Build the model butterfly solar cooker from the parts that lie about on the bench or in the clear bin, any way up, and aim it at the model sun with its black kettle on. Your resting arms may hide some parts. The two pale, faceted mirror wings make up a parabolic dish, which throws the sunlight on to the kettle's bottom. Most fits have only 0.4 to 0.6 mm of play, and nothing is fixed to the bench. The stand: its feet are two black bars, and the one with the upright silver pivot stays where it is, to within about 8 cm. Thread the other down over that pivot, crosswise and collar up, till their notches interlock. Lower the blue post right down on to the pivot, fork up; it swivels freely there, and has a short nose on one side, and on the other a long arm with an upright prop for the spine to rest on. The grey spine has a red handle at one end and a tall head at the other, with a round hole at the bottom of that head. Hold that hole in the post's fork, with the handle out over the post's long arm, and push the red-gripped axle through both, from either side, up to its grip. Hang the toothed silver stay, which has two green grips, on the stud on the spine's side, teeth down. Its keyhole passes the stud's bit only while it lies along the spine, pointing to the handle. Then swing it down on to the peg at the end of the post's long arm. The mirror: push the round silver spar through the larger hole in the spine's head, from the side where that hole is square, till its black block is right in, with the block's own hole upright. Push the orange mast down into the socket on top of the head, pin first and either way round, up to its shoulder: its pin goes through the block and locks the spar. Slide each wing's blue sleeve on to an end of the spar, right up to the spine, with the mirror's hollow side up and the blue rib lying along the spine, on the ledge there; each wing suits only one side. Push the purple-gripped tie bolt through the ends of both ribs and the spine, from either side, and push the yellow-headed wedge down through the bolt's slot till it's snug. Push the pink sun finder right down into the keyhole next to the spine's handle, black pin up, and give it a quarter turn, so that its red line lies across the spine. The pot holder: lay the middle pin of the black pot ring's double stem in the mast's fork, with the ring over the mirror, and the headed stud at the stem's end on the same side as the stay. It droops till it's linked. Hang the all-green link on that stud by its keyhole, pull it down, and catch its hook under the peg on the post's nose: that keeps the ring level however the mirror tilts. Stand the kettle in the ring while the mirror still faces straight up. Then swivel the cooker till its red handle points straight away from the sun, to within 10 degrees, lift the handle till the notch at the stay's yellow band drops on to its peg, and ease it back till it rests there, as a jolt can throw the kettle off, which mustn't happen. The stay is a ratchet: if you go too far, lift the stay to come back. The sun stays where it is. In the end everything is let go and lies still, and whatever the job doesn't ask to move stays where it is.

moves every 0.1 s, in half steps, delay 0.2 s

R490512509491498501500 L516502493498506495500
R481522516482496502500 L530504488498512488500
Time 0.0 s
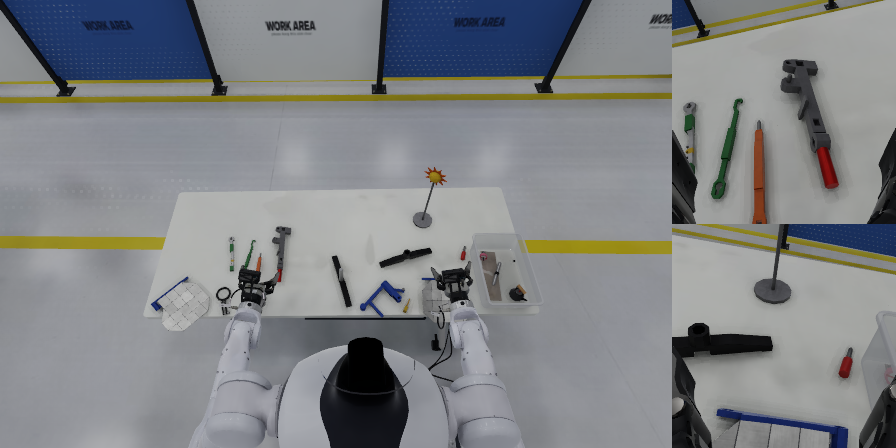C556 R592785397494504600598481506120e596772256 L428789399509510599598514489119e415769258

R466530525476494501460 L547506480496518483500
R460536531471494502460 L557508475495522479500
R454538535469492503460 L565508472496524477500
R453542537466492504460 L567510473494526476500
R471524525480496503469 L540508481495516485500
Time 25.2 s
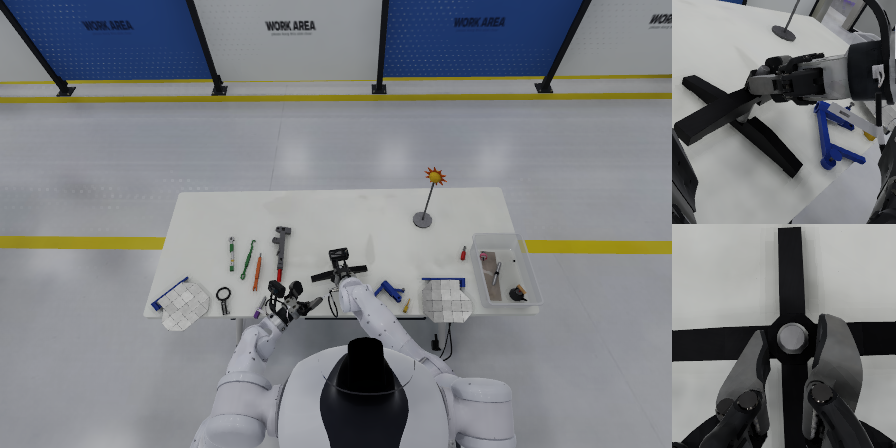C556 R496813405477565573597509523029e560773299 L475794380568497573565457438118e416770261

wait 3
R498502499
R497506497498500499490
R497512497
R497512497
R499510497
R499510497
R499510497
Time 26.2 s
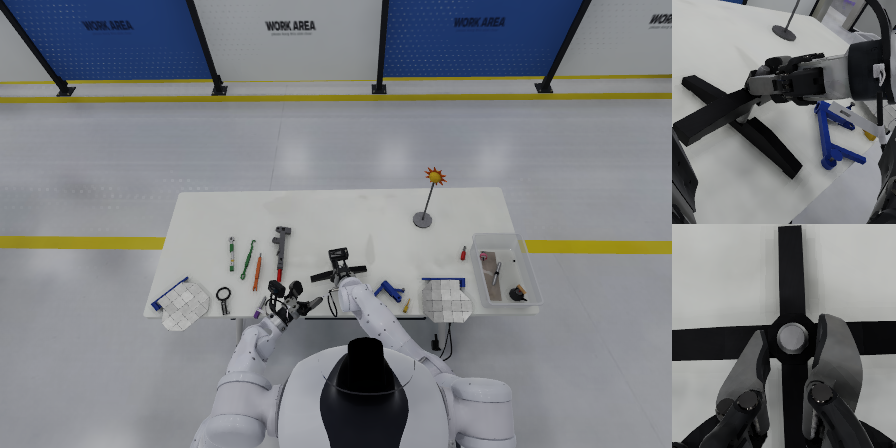C556 R496813405477565572597510522029e560773299 L475794380568497573565457438118e416770261

R500508496
R500508496
R500508496
R500508496
R500504496496498500490
R500500496495498502490
R500498494492500503490
R503496497495502502490
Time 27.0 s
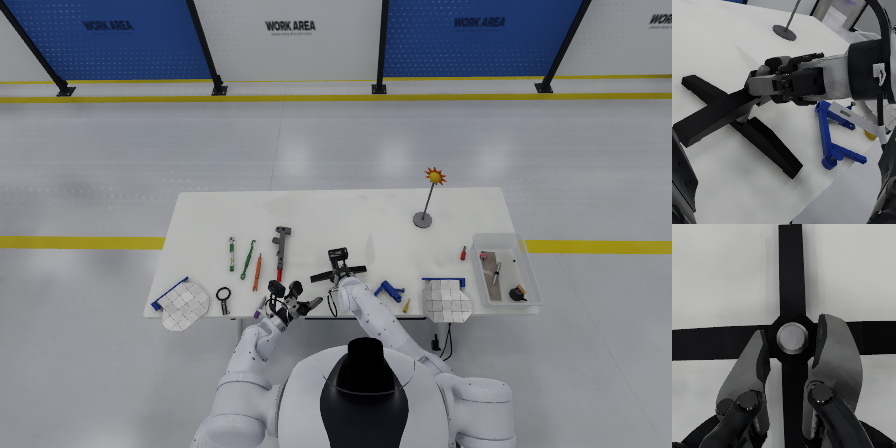C556 R495813404476566571597510523029e560773299 L475795380568497573565457438118e416770261

R503496499
hold
hold
hold
hold
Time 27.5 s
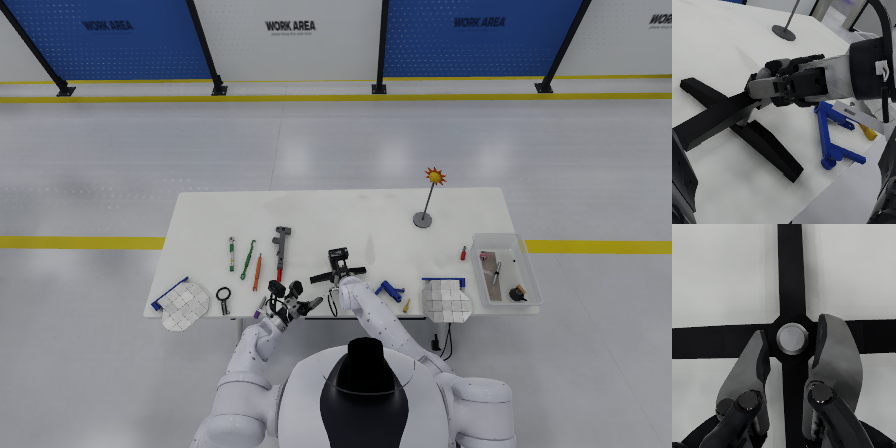C556 R495813403476568569597512523029e560773299 L475794380568497573565457438118e416770261

hold
L489492496500500500460
L478482489500500500460
L473480487500502500460
L475484486499502502473
L484492491499500502485
L495498496499500502494
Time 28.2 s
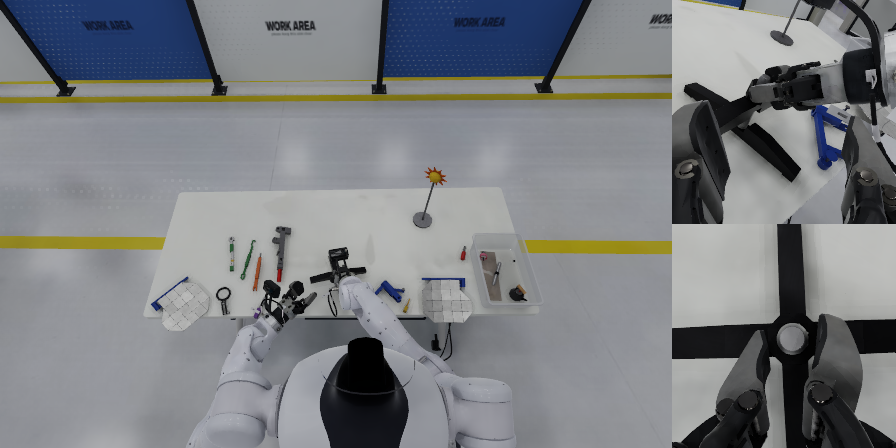C556 R495813403476568569597512522029e560773299 L471791379568496573564456437071e414768259

hold
hold
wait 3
R498502499501498496490
R496504499501498492490
R494506498503498488490
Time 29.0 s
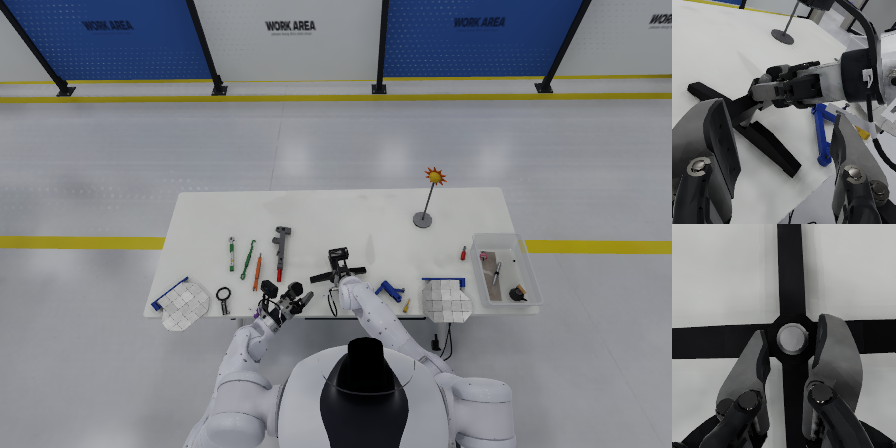C556 R495813403476568569597512522029e560773299 L470790378568497573565457437060e412767258

R494506498503498486490
R495512496502498490490
R497516497501498492490
R501518498
R501520498
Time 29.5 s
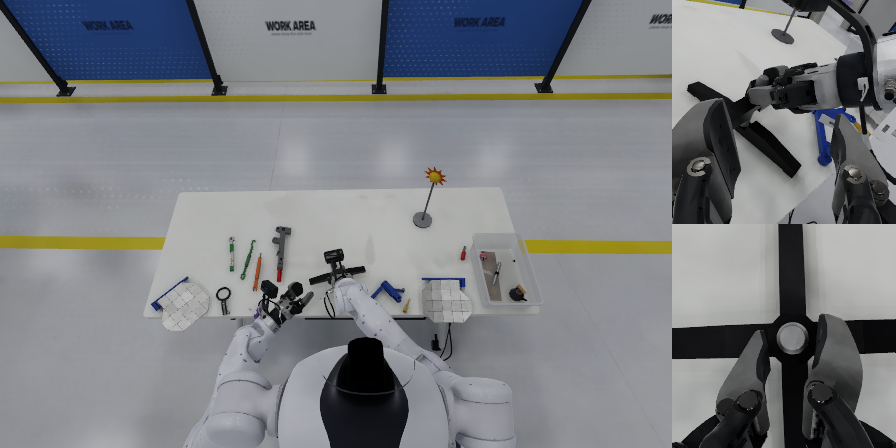C556 R494814403480568571597504524029e559772300 L470790378568497573565457437060e412767258

R503518499
R503520499
R501520498
R501520496
R501520496
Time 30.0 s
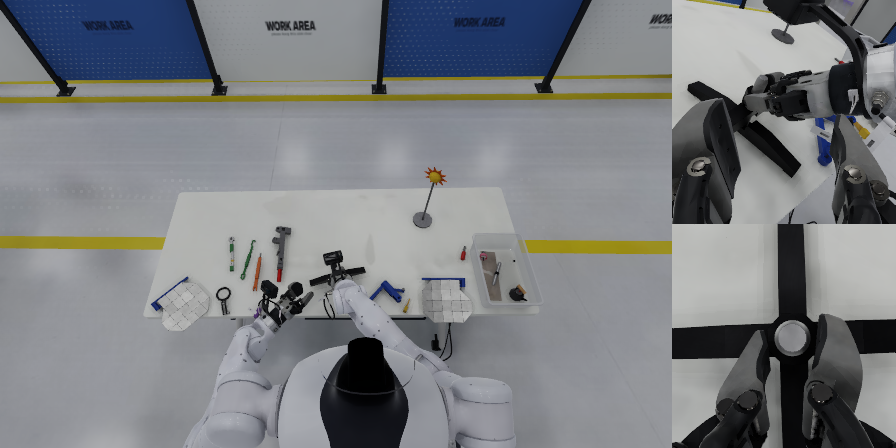C556 R494817403481568571597502524029e558772300 L470790378568497573565457437060e412767258

R501522496
R501520496
R501520496
R501520496
R501520496
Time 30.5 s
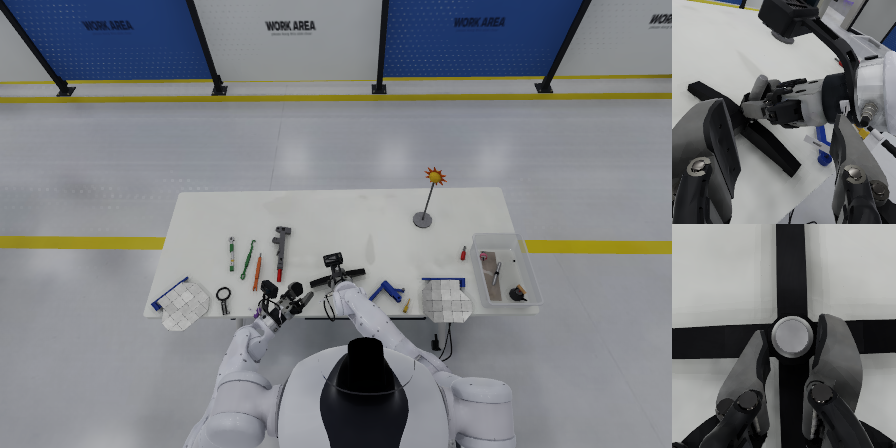C556 R494820403481567571597502524029e558772300 L470790378568497573565457437060e412767258

R501518496
R501518496
R501516496
R501516496
R501512496
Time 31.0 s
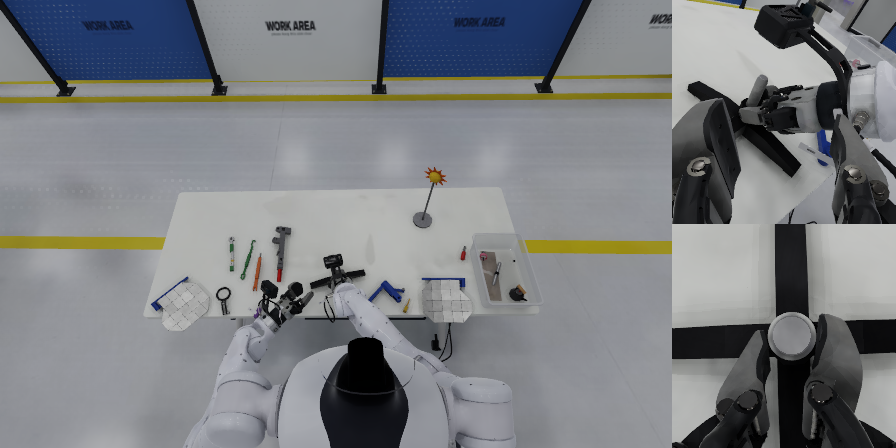C556 R494823403481567571597502524029e557772300 L470790378568497573565457437060e412767258

R501510496
R501508496
R501508496
R501508496
R501510496
R501508496
R500500500
R500500500500500500490
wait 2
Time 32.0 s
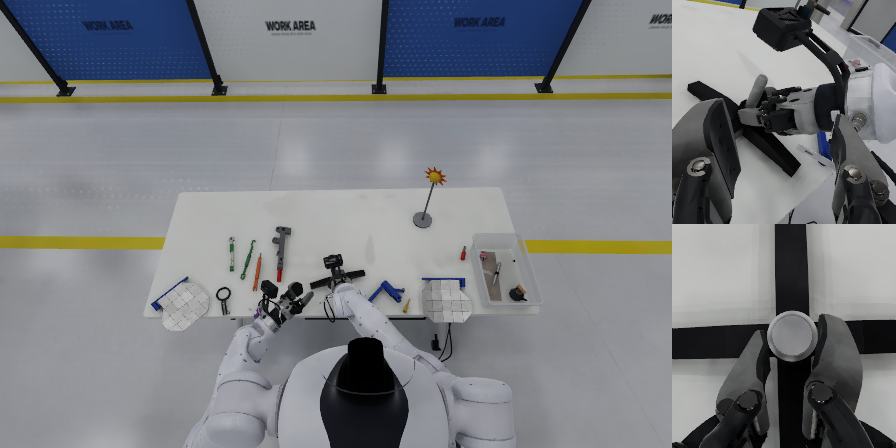C556 R494823403481567571597502524029e557772300 L470790378568497573565457437060e412767258

hold
hold
R500500500500500500514
R500500500500500500511
R500500500500500500509
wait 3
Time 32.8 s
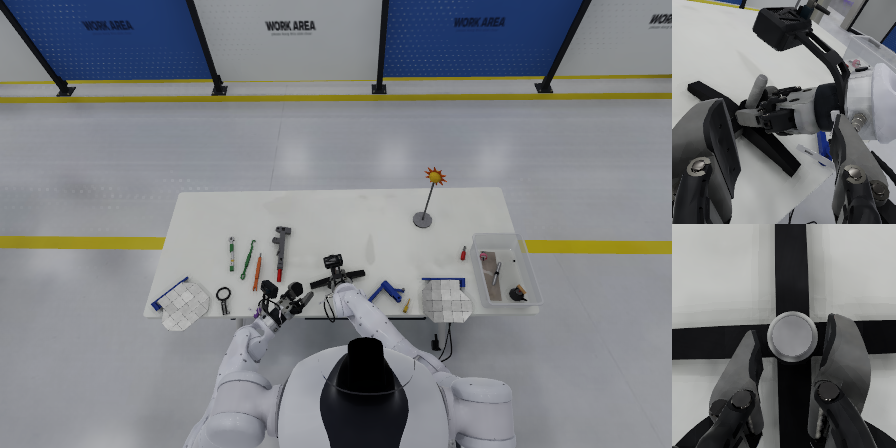C556 R494823403481567572597502524038e557773299 L470790378568497573565457437060e412767258

R503494493
R504486484
R511474472
R516464465499502502500
R533460466495504507500 L514494501498504506500
R546460466494506509500 L528486500496506511500
R541468478495506507500 L528482500498506510500
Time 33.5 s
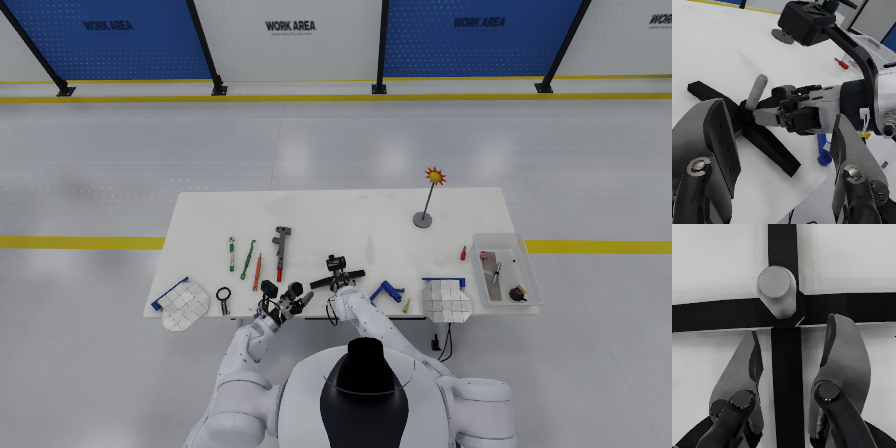C556 R497818398481568570597503523038e562775296 L470790378569498573565457438060e412767258

R544474481494506509500 L534482501497508512480
R557474482494508510500 L543484504493510517480
R569474482492510510500 L550476505494512519487
R568472482494510510500 L551482503496512520500
R569472484496510509500 L551488503498512521500
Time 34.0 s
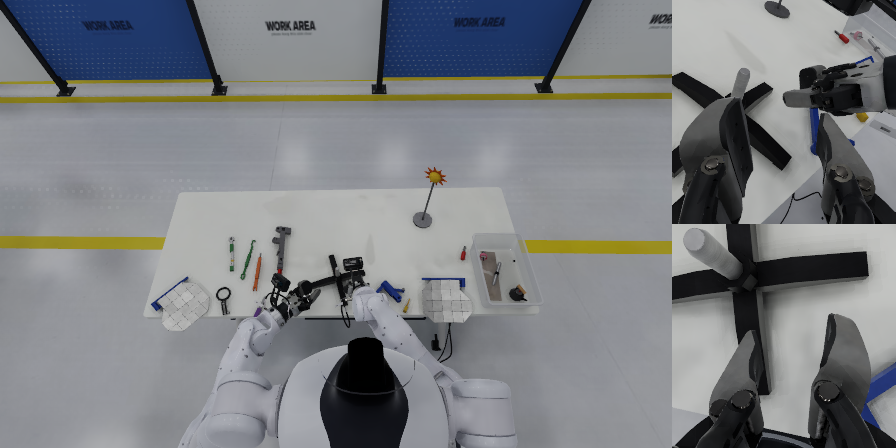C556 R510812392480571567598512517038e571777290 L479788378573512568566462436042e410767261

R569474482494510509500 L551492503497512523500
R542482491498506506500 L533490504499508513500
R544482492500506504500 L533496504499508513500
R554480483498506506500 L540510503499508519500
R571474483498508506500 L552508504500510522500
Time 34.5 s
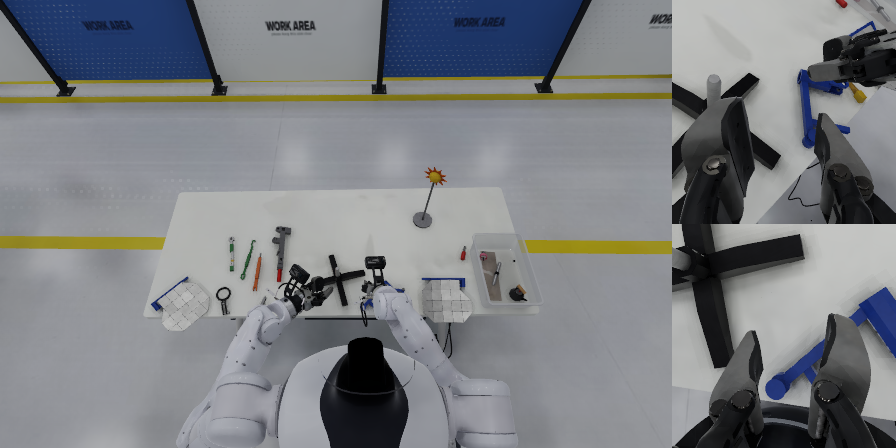C556 R524806388480573566598519509038e580777284 L489787379575526561566470431040e410768269

R542482491501506503500 L535500503501508513500
R543484489502504501500 L535506503501506513500
R556480484501504503500 L542522504501506520500
R573474484501508503500 L555524502502508522500
R545482490 L533514504501506513500
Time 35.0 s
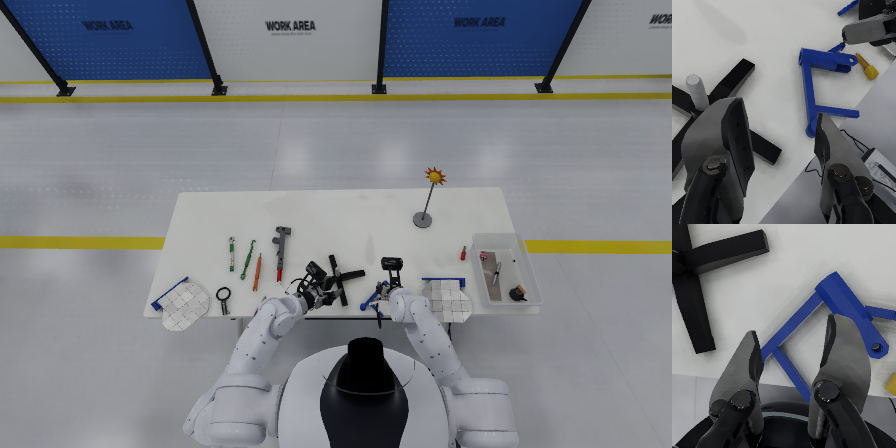C556 R537802384480572566597523505038e587777278 L498791379573540556566481427040e412769276

R543484489503502499500 L533518503502506512500
R556480484503502499500 L539536505503506520500
R571476483503506497500 L553542502504506523500
R543482489 L535524503503504514500
R544484487503502497500 L536530501504504512500
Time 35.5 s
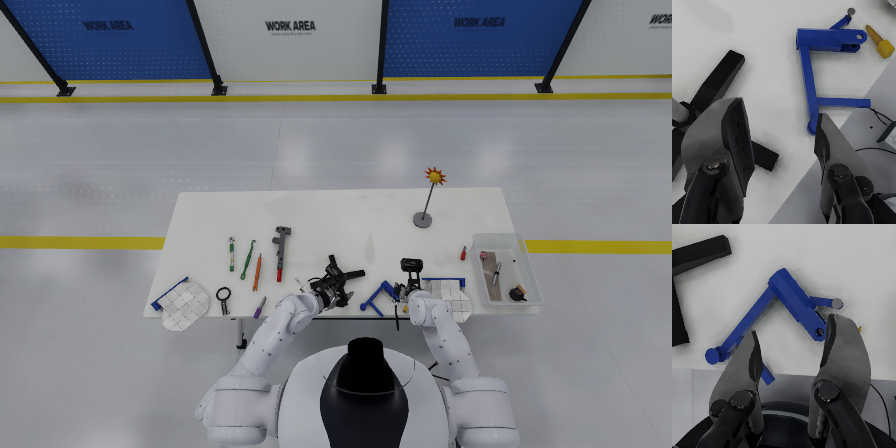C556 R551797381483571568597523501038e595774272 L507799380567552553565495424040e417771283

R556480484504500495500 L539546505505502519500
R571476483505502493500 L552556499504504523500
R545482490 L534532501503504514500
R545482490504500495500 L530530501503502510500
R555478485507498494500 L528542505505502515500
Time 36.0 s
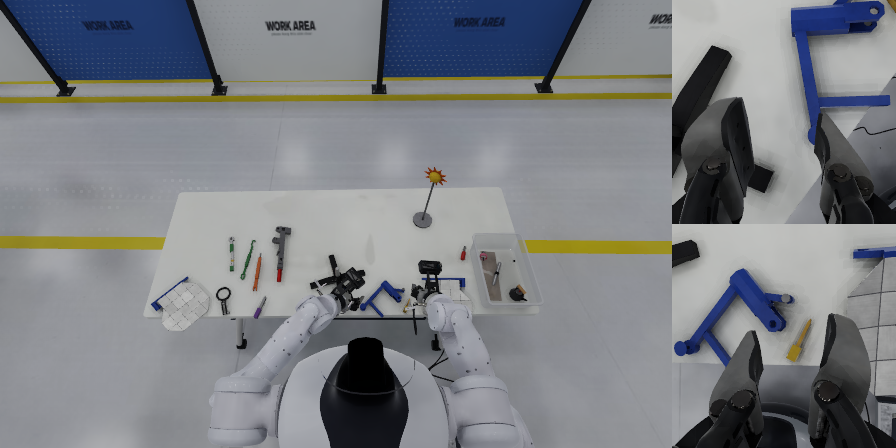C556 R564792378486570570598520500038e601771265 L516809380559560554562508422040e425773288

R571476483508500490500 L541550499504504517500
R546484488503500493500 L528528500503502508500
R546484488503498493500 L520516499503500503500
R555478485506496491500 L514516503504500506500
R569476482507498488500 L517518500502502507500
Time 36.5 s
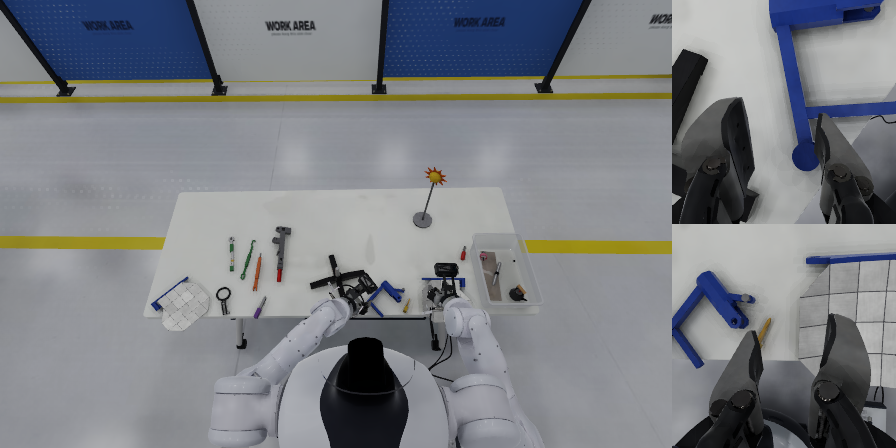C556 R577788375488568573599514502038e606767258 L521818381553564555560517422040e431774291

R546484488504498491500 L513510501
R539488490503498493500 L508504501
R536486491503496493500 L504502501
R538486491503498493500
R529488492502498494500
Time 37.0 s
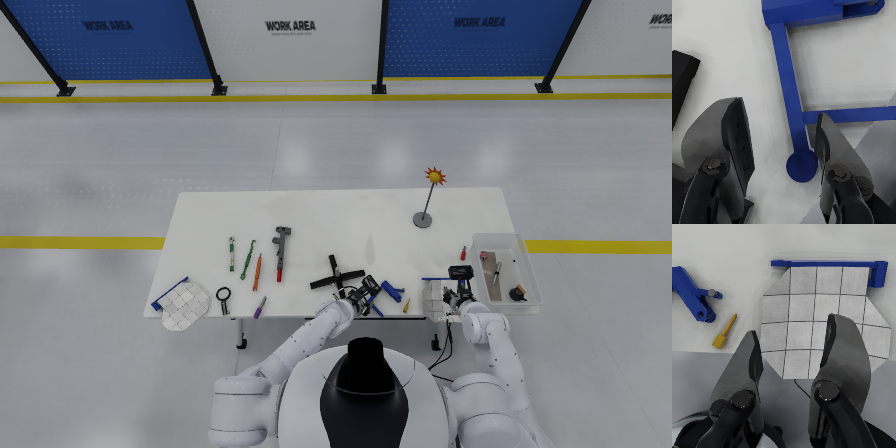C556 R589784372491565575600507506038e610763251 L523821381551565556559520422040e433775292

R522492494502498494500 L504498501
R517492496 L504498501
R514494497501498496500
R514494497
R514494497501498496500
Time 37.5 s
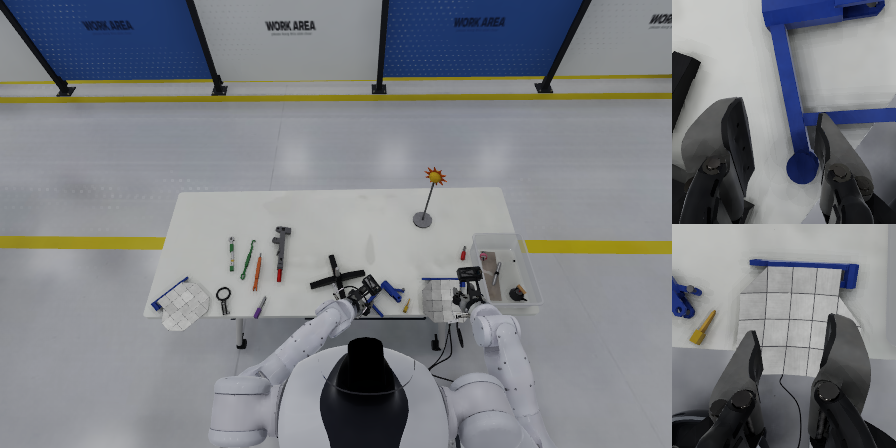C556 R595782370492564576600503508038e611761248 L523821381551565556559520422040e433775292

R515494495
R512496496
R507498498
hold
hold
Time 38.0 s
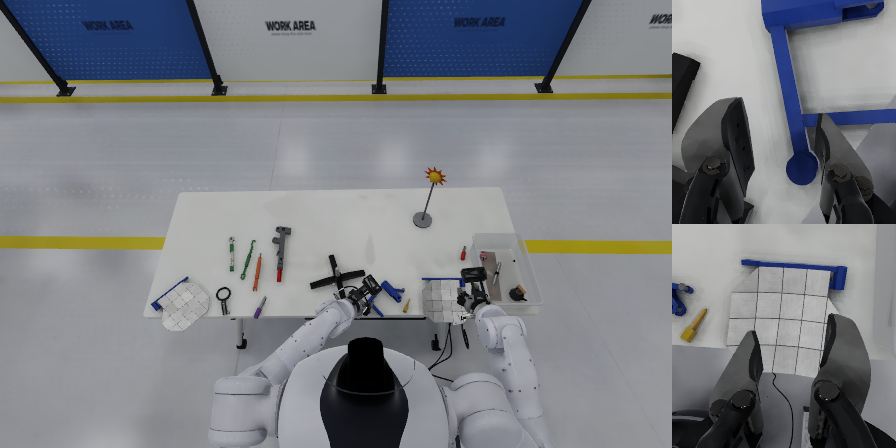C556 R598780369493564577600501509038e611760246 L524821381551565556559520422040e434775293

hold
L506508507
L514516514
L520524519499500502500
L523528522
L523526522
L520526521497502501500
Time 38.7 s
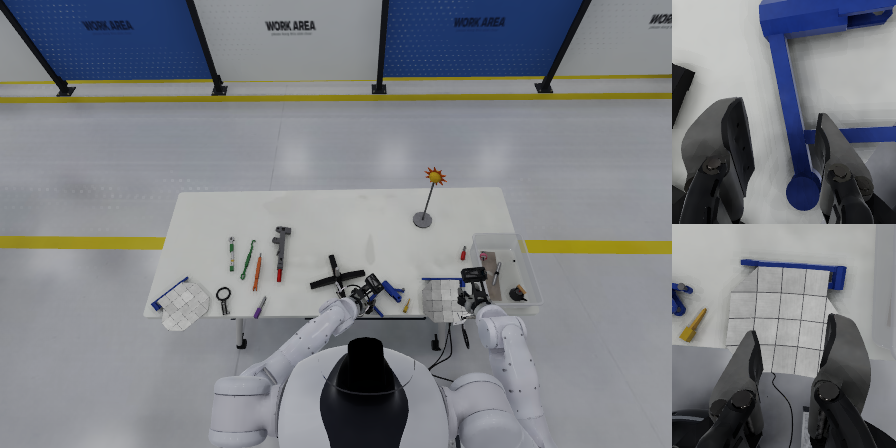C556 R598780369493564577600501509038e611760246 L526824384551565556559520422040e437774295

L515520517
L510514513
L508508507
L505506504
hold
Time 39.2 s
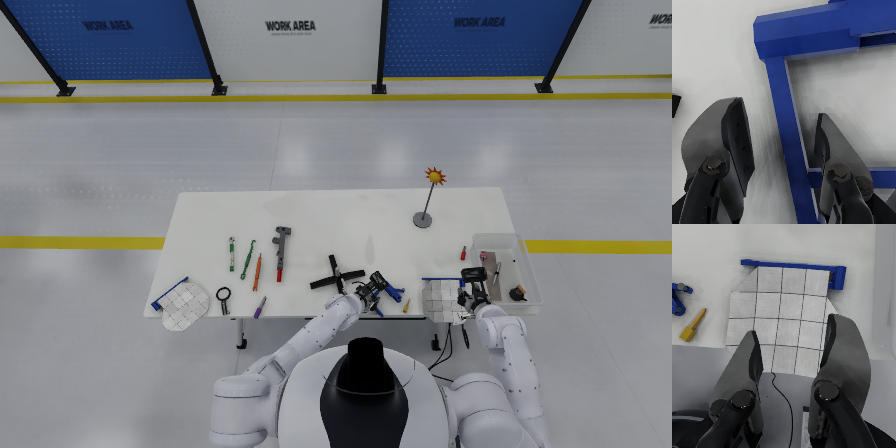C556 R598780369493564577600501509038e611760246 L530829388551566555559520421040e442774299

hold
L501500498500500500460
L501500498500500500460
L501500498500500500474
L500500500500500500488
